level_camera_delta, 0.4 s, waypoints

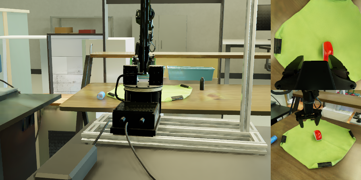R 25 165 1197, -11 99 13, 77 0 64, 49. Camera 250, 0 19 98, 100 1 0

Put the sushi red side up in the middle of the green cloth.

R495493497501498499501
